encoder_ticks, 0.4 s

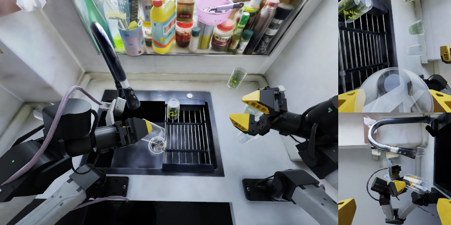R joints 7 37 18 18 -63 89, 188 -135 258, 33 94 0, -1 0 -100, 82. L joints -31 27 32 -39 26 -51, 143 140 205, 42 -76 -49, -11 -58 81, 60. Camera -20 59 584, 51 1 -86, 2 -100 0
2132,2468,2249,2250,1335,3065,82,1700,2355,2415,1604,2349,1463,60

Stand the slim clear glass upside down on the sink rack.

2132,2468,2249,2250,1335,3065,81,1528,2406,2378,1836,2203,1250,45
